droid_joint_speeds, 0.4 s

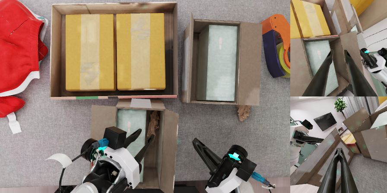R joints 15 -26 12 -4 43 40 -12, 211 -123 132, 71 70 8, 62 -58 -53, 0. L joints -5 9 -35 -37 -22 30 65, 225 -5 166, 56 -54 -63, -29 -84 47, 27. Camera 296 10 846, 2 -2 -100, 5 -100 2

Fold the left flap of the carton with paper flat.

[-0.23, -0.44, 0.49, -0.07, 0.10, 0.04, -0.37, 1.00, 0.93, 0.83, 0.90, 0.23, -0.93, -1.57, -1.92, 0.93]
